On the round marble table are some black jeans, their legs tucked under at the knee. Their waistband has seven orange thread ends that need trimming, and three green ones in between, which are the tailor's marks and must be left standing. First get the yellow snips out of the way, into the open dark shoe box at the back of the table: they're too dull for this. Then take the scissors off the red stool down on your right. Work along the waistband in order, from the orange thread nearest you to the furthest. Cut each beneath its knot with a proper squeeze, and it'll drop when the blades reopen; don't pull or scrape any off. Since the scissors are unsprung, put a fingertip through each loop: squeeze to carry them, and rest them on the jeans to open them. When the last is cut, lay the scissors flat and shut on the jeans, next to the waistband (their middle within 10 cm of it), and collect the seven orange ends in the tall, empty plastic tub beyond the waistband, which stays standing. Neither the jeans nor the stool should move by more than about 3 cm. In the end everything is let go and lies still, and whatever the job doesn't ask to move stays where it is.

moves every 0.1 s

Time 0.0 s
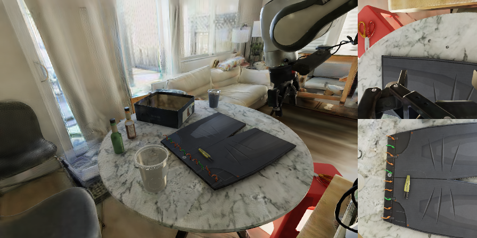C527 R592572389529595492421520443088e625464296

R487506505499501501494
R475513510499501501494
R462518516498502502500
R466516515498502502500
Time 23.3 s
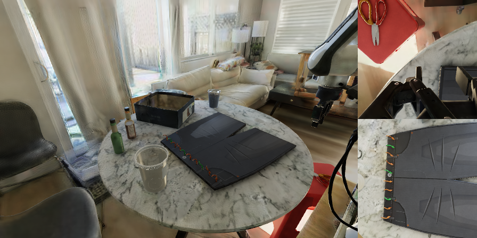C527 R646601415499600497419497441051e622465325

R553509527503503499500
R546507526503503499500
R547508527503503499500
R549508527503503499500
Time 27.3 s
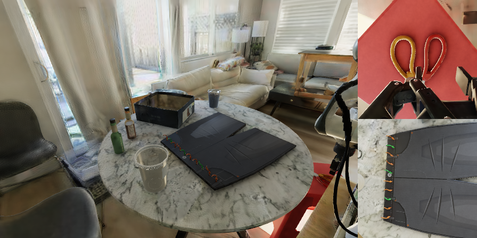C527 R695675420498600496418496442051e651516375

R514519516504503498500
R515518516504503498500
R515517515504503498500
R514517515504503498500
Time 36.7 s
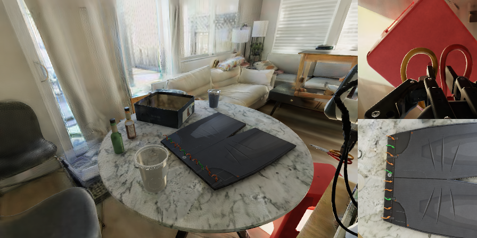C527 R702652424501600500418501443021e649501368

R490415490
R490415490
R490416491
R482420489500496501490
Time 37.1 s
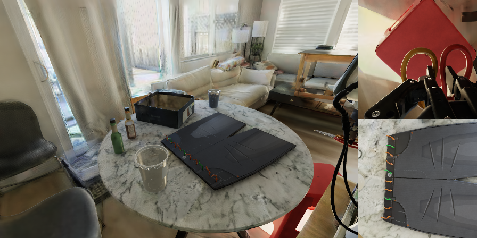C527 R701628424501600499418501443021e642486358

R473425488500492501490
R460447485500487501490
R451467483500483502490
R451484482500483502490
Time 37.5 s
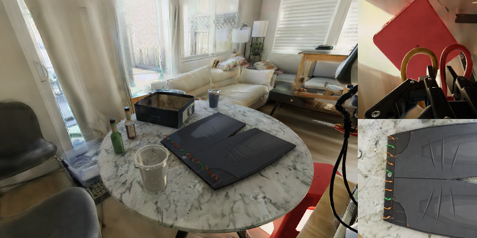C527 R692613422501600500425500434021e636476347

R451492482499480502490
R452494485500479501490
R457494488501479500490
R456493490503479500490
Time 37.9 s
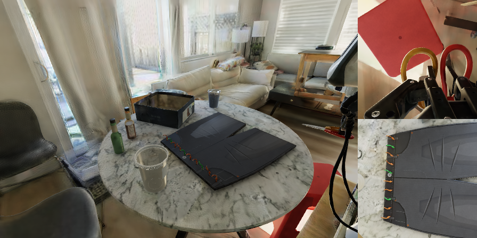C527 R677614417500600497437497422021e631472342

R455492489503478500490
R458491490503479500490
R457491490503479500490
R457491490503478500490
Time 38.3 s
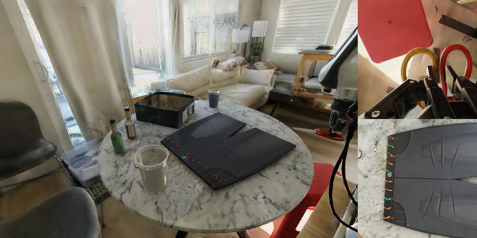C527 R664614414500600497453497412021e628470337

R459491491503479500490
R458492490503479500490
R457492490503478500490
R460492491503479500490
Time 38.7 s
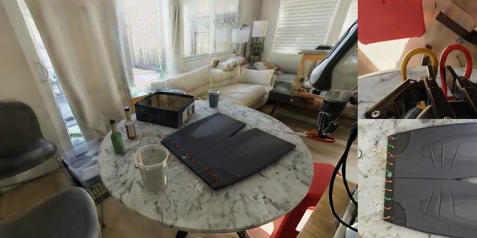C527 R651614411500600497470497405021e624467333

R459492491503479500490
R458491492503478500490
R461492492503479500490
R459492492503479500490
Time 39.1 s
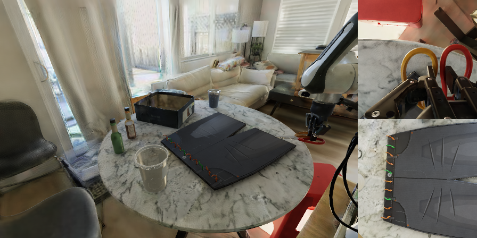C527 R637613408500600497488497401021e621466329

R458492492503478500490
R461492493503479500490
R459492493503479500490
R459492493503479500490
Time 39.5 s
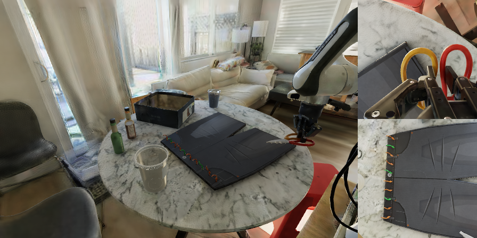C527 R624613405500600497506497400021e618465325

R460493493503479500490
R458493493503480500490
R457493493503480500490
R456492493503480500490
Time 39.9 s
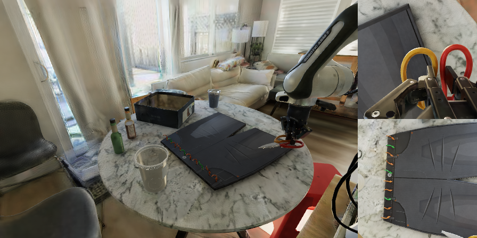C527 R611613402501600497524497403021e616464323

R468493496503485500490
R468492496503486501490
R466493496503486501490
R459493495503485501490
